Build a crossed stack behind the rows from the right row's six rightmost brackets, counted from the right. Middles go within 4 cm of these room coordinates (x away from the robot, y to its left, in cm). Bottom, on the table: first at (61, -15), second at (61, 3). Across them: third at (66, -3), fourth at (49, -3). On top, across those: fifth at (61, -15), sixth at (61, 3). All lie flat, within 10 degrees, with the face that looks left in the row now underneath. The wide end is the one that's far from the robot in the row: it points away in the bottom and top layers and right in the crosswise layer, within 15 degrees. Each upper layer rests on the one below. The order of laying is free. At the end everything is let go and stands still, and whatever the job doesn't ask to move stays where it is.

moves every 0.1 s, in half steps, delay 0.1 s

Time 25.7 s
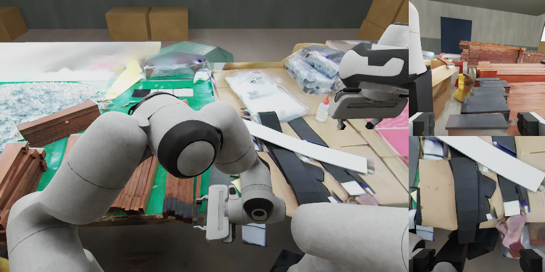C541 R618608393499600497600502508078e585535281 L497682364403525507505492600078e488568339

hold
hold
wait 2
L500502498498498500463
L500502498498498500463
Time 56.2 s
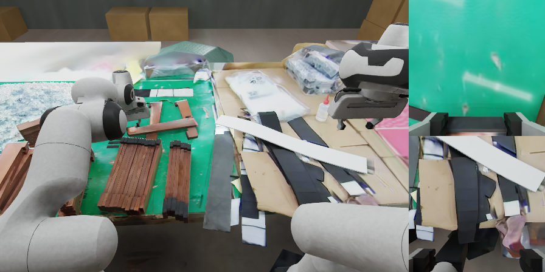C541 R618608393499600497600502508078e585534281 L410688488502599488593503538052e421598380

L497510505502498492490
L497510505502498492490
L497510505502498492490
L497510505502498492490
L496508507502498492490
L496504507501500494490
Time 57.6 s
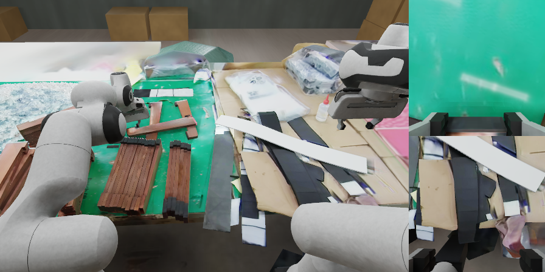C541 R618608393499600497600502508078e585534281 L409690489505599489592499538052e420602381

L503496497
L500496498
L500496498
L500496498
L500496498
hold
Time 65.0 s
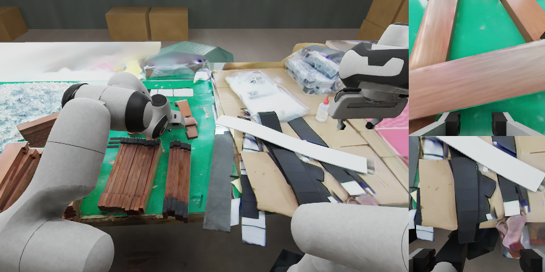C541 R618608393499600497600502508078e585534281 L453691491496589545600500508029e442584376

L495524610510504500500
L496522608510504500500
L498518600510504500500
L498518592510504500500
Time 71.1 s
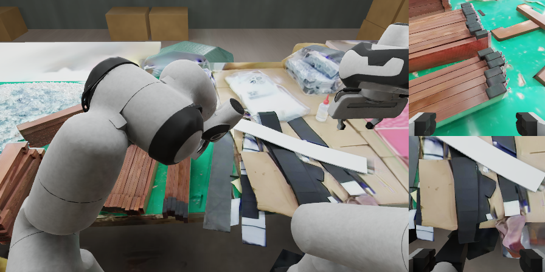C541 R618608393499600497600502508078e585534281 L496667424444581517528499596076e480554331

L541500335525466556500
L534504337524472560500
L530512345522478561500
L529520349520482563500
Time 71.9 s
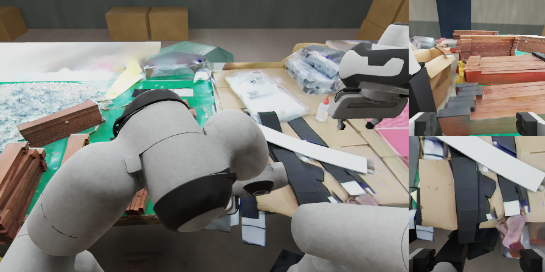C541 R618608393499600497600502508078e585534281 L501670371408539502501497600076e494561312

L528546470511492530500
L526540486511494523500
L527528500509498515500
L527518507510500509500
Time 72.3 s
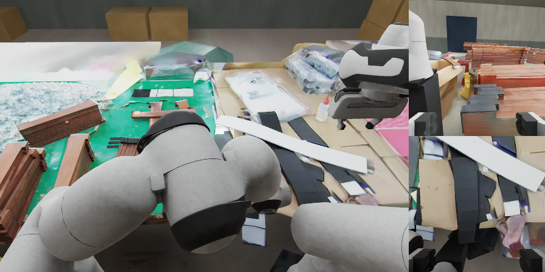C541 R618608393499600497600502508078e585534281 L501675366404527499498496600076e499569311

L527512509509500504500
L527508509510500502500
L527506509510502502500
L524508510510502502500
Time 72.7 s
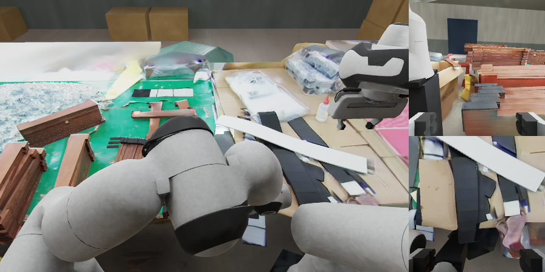C541 R618608393499600497600502508078e585534281 L501676366404527499497495600076e501571311

L522508510508502502500
L518510509
L510508509
L504504507
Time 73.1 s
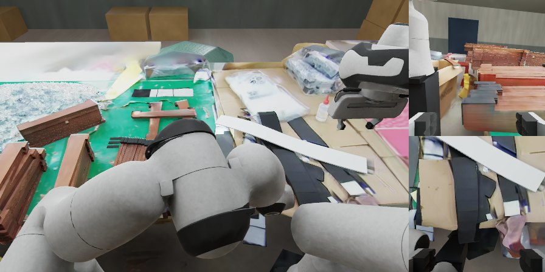C541 R618608393499600497600502508078e585534281 L504677366404526500498492600076e501572311

L499498506
L497494503
L498492501
L500492500
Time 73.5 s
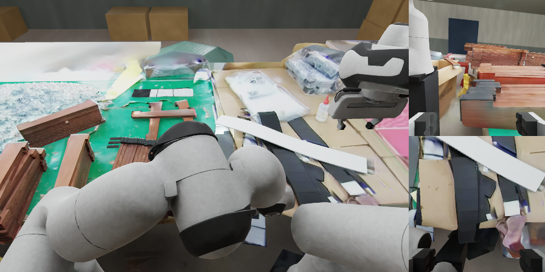C541 R618608393499600497600502508078e585534281 L504678367403526500498492600076e502574311

L500492500
L484494500
L467498500
L445502499
L427506496
L422510497
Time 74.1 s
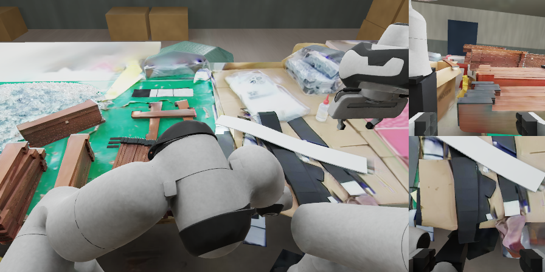C541 R618608393499600497600502508078e585534281 L500678367403524500498492600076e502573312

L423510495
L437510497
L448512495
L464512497
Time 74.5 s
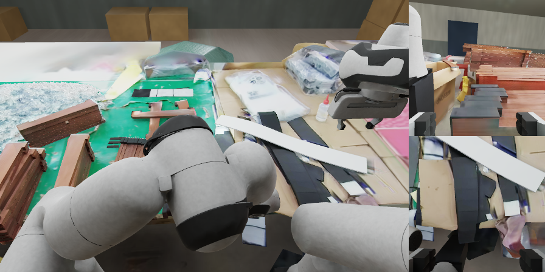C541 R618608393499600497600502508078e585534281 L491681367403524500498492600076e500571312

L471510499
L480506499
L485502501
L487500501
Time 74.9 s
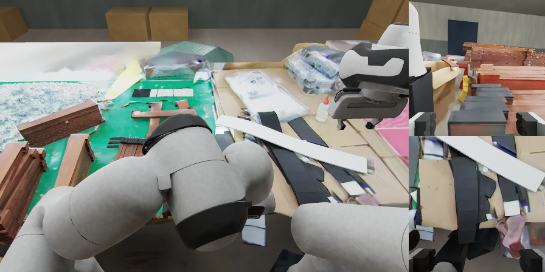C541 R618608393499600497600502508078e585534281 L489682367403524500498492600076e500571313

L489498501
L489498501
L489498501
L489498501
L492496500
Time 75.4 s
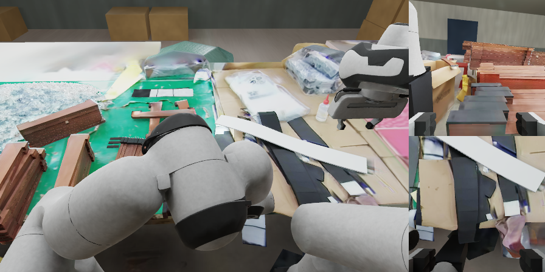C541 R618608393499600497600502508078e585534281 L488682367403525500498492600076e500570313

L496496499
hold
hold
hold
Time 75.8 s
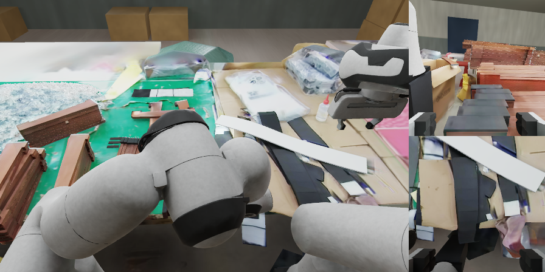C541 R618608393499600497600502508078e585534281 L488682367404527500498492600076e499569313

hold
hold
hold
hold
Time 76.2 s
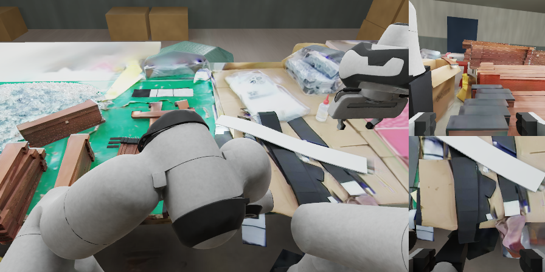C541 R618608393499600497600502508078e585534281 L488681367404527501498492600076e499569312

hold
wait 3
L500504502500498502465
L500504502500498502465
L500504502500498502478
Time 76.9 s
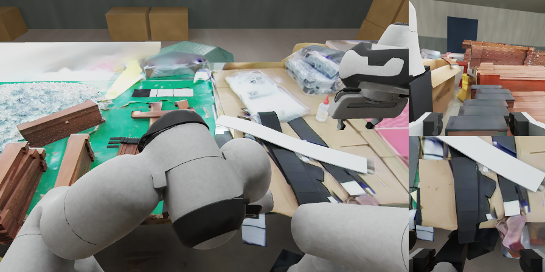C541 R618608393499600497600502508078e585534281 L488681367403526500498492600052e499569312

L500502500500498502490
L502502500500498502490
L502502500500498502490
L508490502
L514476503
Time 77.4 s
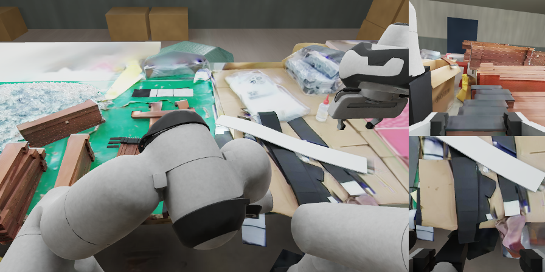C541 R618608393499600497600502508078e585534281 L488681367403526500498492600052e499569312

L519444513498508491490
L525412523498516483490
L521384538495530470490
L513368547492538457490
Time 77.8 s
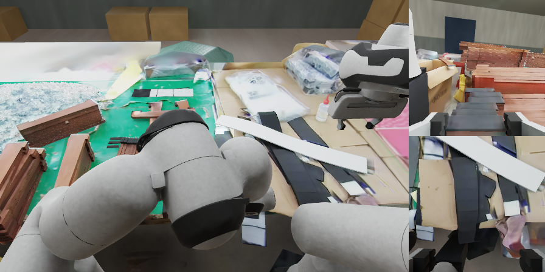C541 R618608393499600497600502508078e585534281 L491676371404528507504490599052e495564311

L490386557488546448490
L466410562483548444490
L444444567477550443490
L434470568473550444490
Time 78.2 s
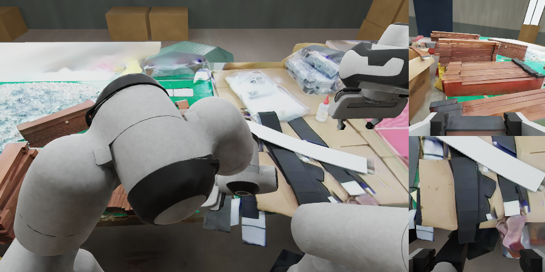C541 R618608393499600497600502508078e585534281 L491662385417548528527490596052e481548312

L431488570470550445490
L435494572468550447490
L440492576465552448490
L444490577465552450490
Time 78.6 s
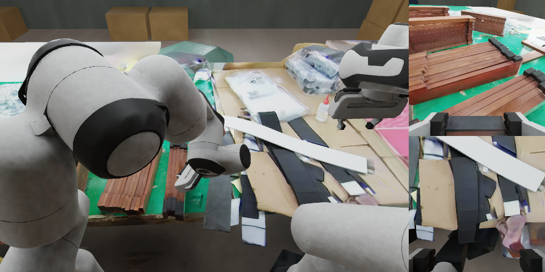C541 R618608393499600497600502508078e585534281 L481663400439570538548494587052e464539318

L445488581464554454490
L444486587463554456490
L446486586464550460490
L459486564475536469490
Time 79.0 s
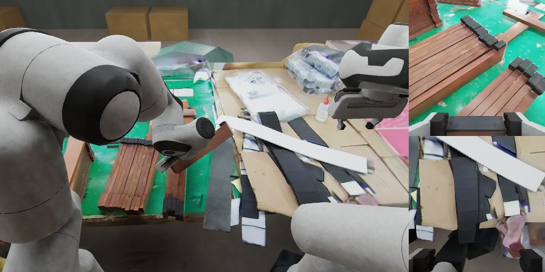C541 R618608393499600497600502508078e585534281 L471663415465587535568498573052e454536324

L469490558478532472490
L487494546483526477490
L484496558481528479490
L480496565484526482490
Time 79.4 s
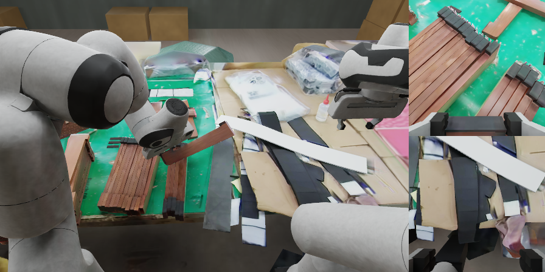C541 R618608393499600497600502508078e585534281 L464662422479594528578499563052e450537330

L465496584482530481490
L466496580486526482490
L443498605480530481490
L424498625474534481490
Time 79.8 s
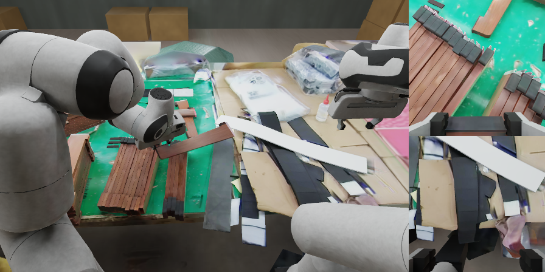C541 R618608393499600497600502508078e585534281 L457664432489597520586499552052e447540338

L406498648471536483490
L393498665473536483490
L388504668477530484490
L393508667479526485490
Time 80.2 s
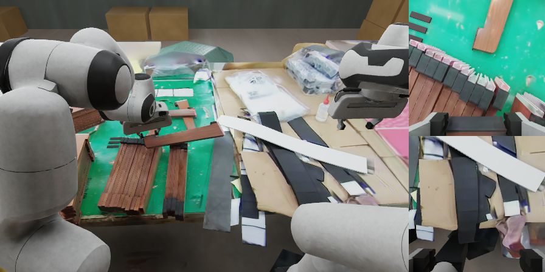C541 R618608393499600497600502508078e585534281 L438665451497600504593502536052e440549351

L395510666482524487490
L395508668482524487490
L400520663485522486490
L408528655487520486490
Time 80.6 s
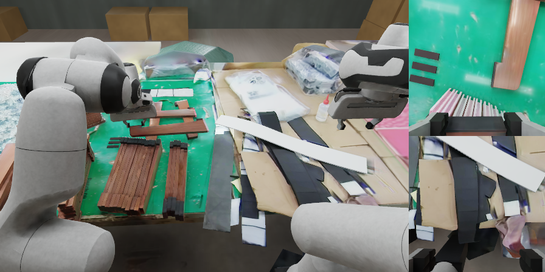C541 R618608393499600497600502508078e585534281 L419668470498600492597504525052e433565367

L440522619495514486490
L464546588499512487490
L485564562501508488490
L500562541502506490490
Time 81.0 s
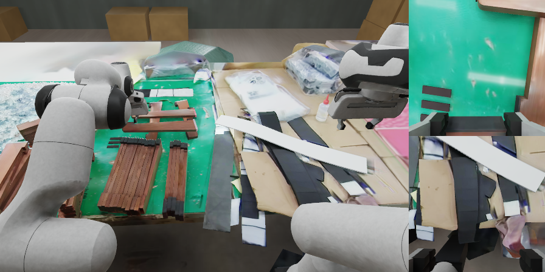C541 R618608393499600497600502508078e585534281 L409679482499599486598504520052e427585377

L505556530505504489490
L506532524507504489490
L502512523506502491490
L499500522508502494490
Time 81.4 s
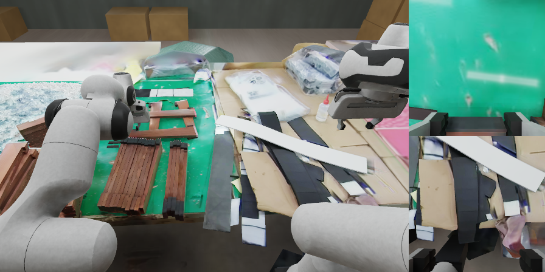C541 R618608393499600497600502508078e585534281 L410690484501599485598502519052e426595380

L499500520508502494490
L500496518507500496490
L500492518507500496490
L500490518507500496490
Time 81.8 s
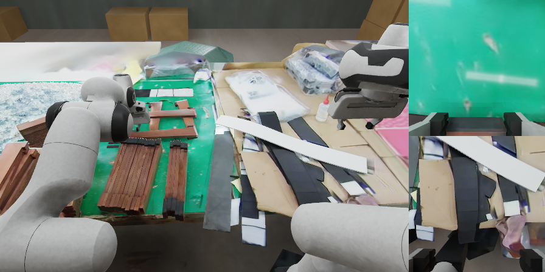C541 R618608393499600497600502508078e585534281 L410691484501599485598501518052e425597380

L500490518507500496490
L500490516507500496490
L500490516507500496490
L500490516507500496490
L499488512505500497490
L500488508
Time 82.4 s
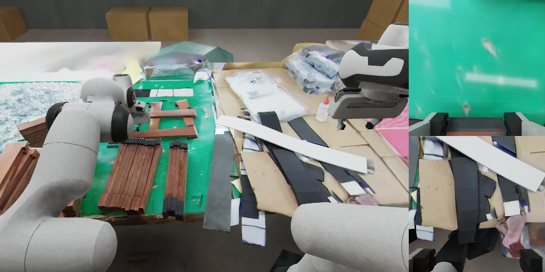C541 R618608393499600497600502508078e585534281 L410691486502599487598501518052e425597380

L501488504
L503490503
L504494499
L503496497
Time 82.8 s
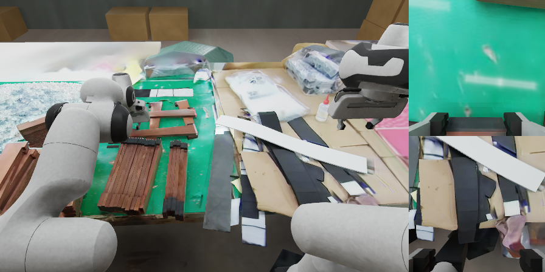C541 R618608393499600497600502508078e585534281 L410690487502599489598500518052e425598381

L503498497
L501498496
L501498496
L499498496
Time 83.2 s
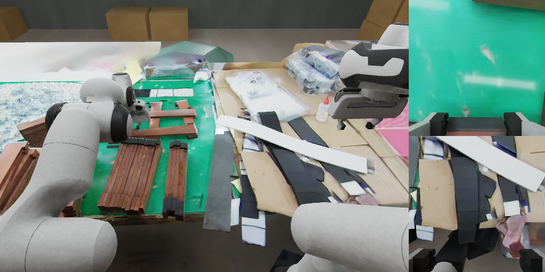C541 R618608393499600497600502508078e585534281 L410690487503599488598499518052e425598381

L499498496
L500496498
hold
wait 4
L500498498500500500514
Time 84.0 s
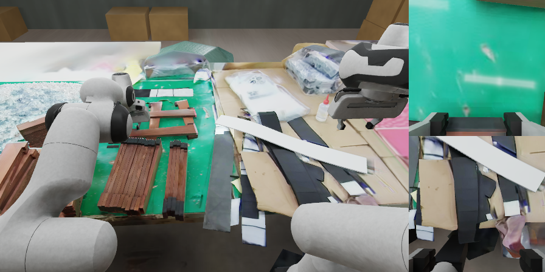C541 R618608393499600497600502508078e585534281 L410690486503599488598499518052e425598380

L500498498500500500514
L500498498500500500512
hold
L499506496
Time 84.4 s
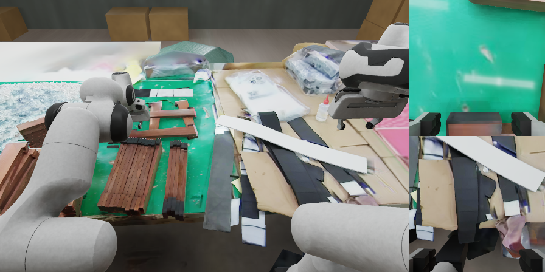C541 R618608393499600497600502508078e585534281 L410689487503599488598499518065e425597380

L499508496
L499508496
L499506498
L498490500500500500513
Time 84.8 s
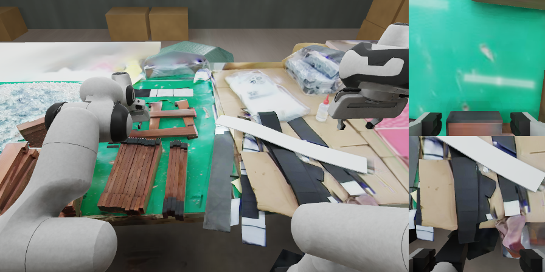C541 R618608393499600497600502508078e585534281 L410689486503599487598499518065e425597380

L498472501502500500513
L500436500502500500508
L500406498
L523378473500486500500
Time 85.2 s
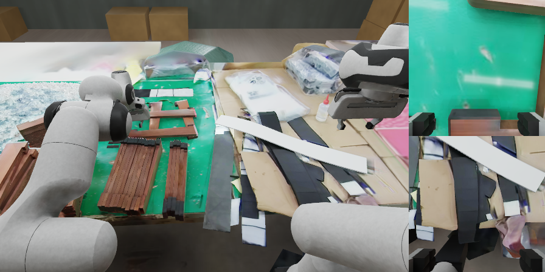C541 R618608393499600497600502508078e585534281 L410684487503599489598499518078e425592379

L548364448502474500500
L587398408501452502500
L617434378503438503500
L631470355505428505500
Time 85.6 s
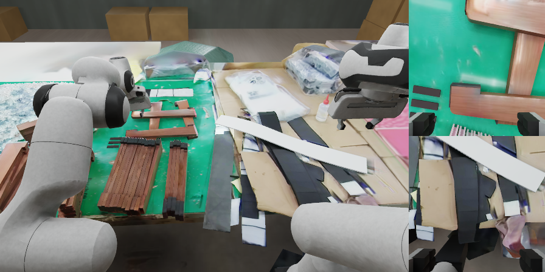C541 R618608393499600497600502508078e585534281 L419667481506599491594497533078e429576373

L630490342504424507500
L622494341506422510500
L616488345508422510500
L615484351510422511500
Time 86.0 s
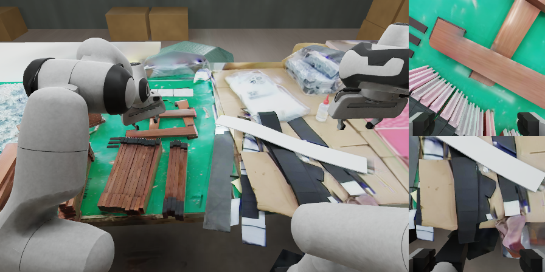C541 R618608393499600497600502508078e585534281 L441668461505600495577499564078e440557360

L616482356512424511500
L614484355516426518500
L612488355520430526500
L601490358522438534500
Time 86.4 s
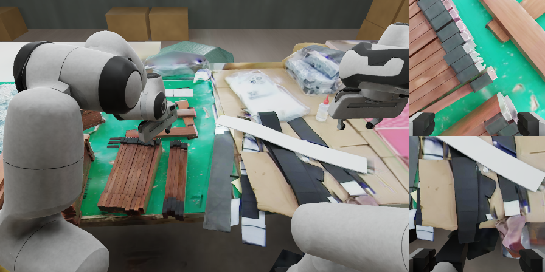C541 R618608393499600497600502508078e585534281 L460667440499600501548500588078e448546346

L571490398520458528500
L565490405519462530500
L535488443517472523500
L542492432519470533500
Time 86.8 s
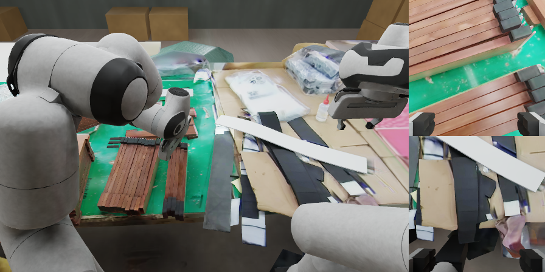C541 R618608393499600497600502508078e585534281 L473668422483598506529500596078e455541335

L556494415520468544500
L569496395521468557500
L581498388522470563500
L576498393523474565500
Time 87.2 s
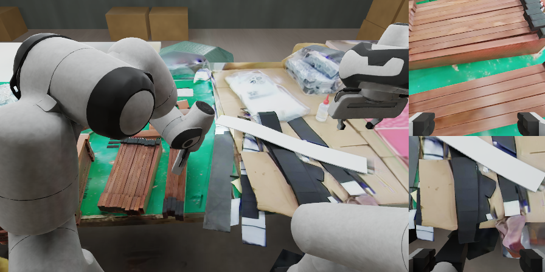C541 R618608393499600497600502508078e585534281 L483669405459591506515500599078e461540328

L566500409524478570500
L562504425524482572500
L566512434523486576500
L566520440521488575500
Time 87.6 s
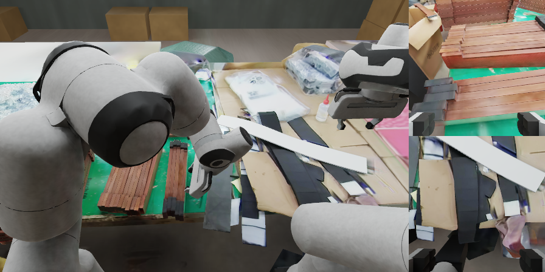C541 R618608393499600497600502508078e585534281 L491668385431572504505500600078e472544321

L568528441519488573500
L558538448517488566500
L550544457515488557500
L536546472513488547500
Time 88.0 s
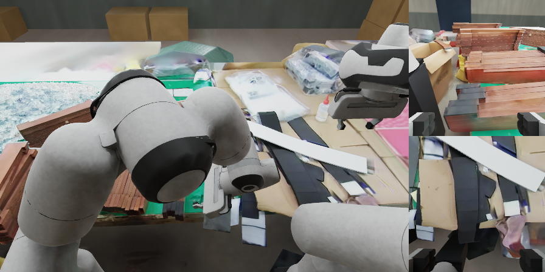C541 R618608393499600497600502508078e585534281 L497671372410544503502498600078e487555318

L529542482513488540500
L522532495513492530500
L522524501513494522500
L523514508514496512500
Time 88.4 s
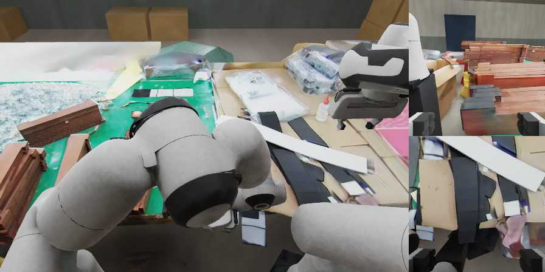C541 R618608393499600497600502508078e585534281 L497676368404528500499498600078e496566318

L522506510513496505500
L522502510514498503500
L520500509512498501500
L518502509512498501500
